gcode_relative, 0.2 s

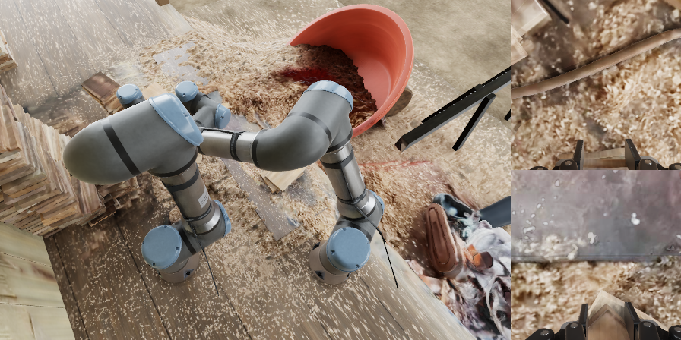R 461 240 23, -2 3 -100, -83 -56 0, 38. L 447 403 21, -1 -4 -100, 98 -19 0, 43. Camera -181 16 984, 48 -2 -88, 1 -100 2

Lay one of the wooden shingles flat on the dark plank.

T1 G91 G1 X-0.3 Y-0.5 Z10.4 A0.0 B0.0 C0.0 S0.5
T2 G91 G1 X-0.4 Y-1.0 Z11.8 A-0.2 B-0.1 C0.0 S43.6
